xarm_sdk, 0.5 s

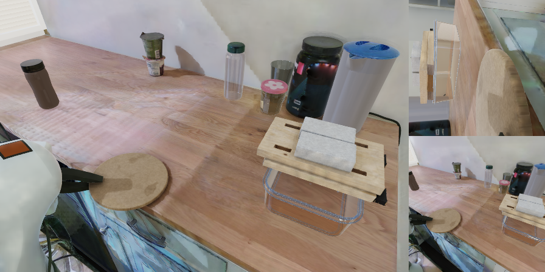R 220 80 19, 63 -73 -26, -18 19 -97, 13. Camera 1 -349 468, 68 40 -62, 49 -87 -1
arm.set_servo_cartesian([219.6, 79.9, 18.5, -105.1, -0.5, -138.9])
arm.set_gripper_position(137)

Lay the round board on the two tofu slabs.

arm.set_servo_cartesian([222.5, 76.8, 68.1, -89.4, -0.4, -138.8])
arm.set_gripper_position(0)
